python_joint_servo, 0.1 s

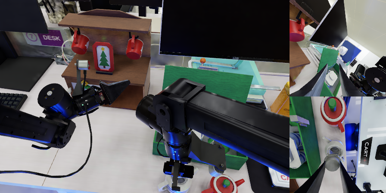R joints 51 106 90 -81 6 147, 214 -67 114, 0 -17 -99, -100 9 -1, 32. L joints -11 103 38 82 47 -51, 384 99 227, 51 -84 20, -74 -30 61, 31. Camera -17 -6 607, 68 8 -72, 12 -99 0
right.servo_j([0.894, 1.857, 1.569, -1.411, 0.113, 2.564])
right.gripper.move(0.032)
left.servo_j([-0.200, 1.796, 0.670, 1.426, 0.813, -0.897])
left.gripper.move(0.031)

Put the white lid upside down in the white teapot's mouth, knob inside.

right.servo_j([0.896, 1.860, 1.567, -1.438, 0.127, 2.568])
right.gripper.move(0.021)
left.gripper.move(0.032)
